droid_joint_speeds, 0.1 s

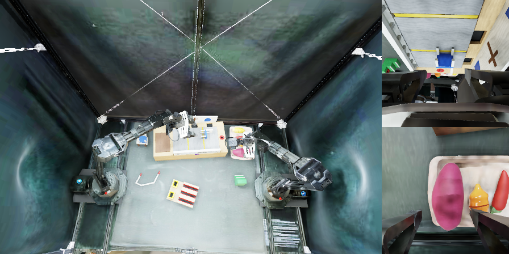R joints -54 -10 40 1 59 -53, 210 -315 82, 0 -1 -100, 100 -2 0, 65. L joints 39 19 -9 -26 50 -136, 291 -16 180, 4 -60 -80, 99 10 -2, 62. Camera -198 29 1249, 43 -2 -90, 2 -100 3

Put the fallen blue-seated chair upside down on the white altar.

[0.00, 0.00, 0.00, 0.00, 0.00, 0.00, 0.00, -0.02, 0.10, -0.04, 0.01, -0.05, -0.01, 0.04]
